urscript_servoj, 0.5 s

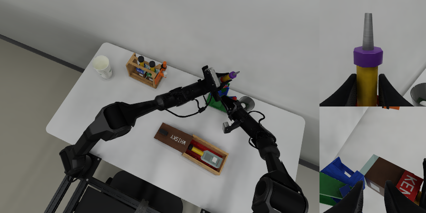R joints -2 120 -69 -76 -56 -57, 485 -151 163, 56 79 -26, 0 32 95, 22. L joints -37 135 -108 13 -22 4, 541 -118 238, 75 -66 -4, -65 -72 -26, 20. Camera 109 -19 869, 31 14 -94, 42 -91 0
servoj([-0.0411, 2.0896, -1.2080, -1.3342, -0.9791, -0.9877]) # right
rq_move(199) # right
servoj([-0.6482, 2.3638, -1.8913, 0.2330, -0.3768, 0.0778]) # left
rq_move(204) # left

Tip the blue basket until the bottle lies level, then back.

servoj([-0.0420, 2.0937, -1.2154, -1.3310, -0.9956, -0.9984]) # right
rq_move(200) # right
servoj([-0.6545, 2.3583, -1.8911, 0.2312, -0.3952, 0.0655]) # left
rq_move(255) # left
